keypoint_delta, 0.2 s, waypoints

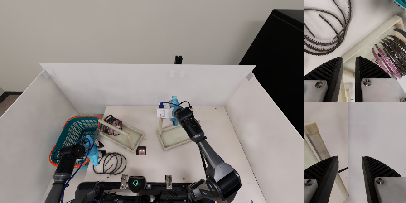R 116 613 450, -8 72 69, -5 -70 72, 39. L -294 765 257, 16 92 37, -42 -28 86, 19. Camera 923, 1 77 64, 100 -1 0

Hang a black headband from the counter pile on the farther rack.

R533501503533508488521507498 L499505496500505490495501497
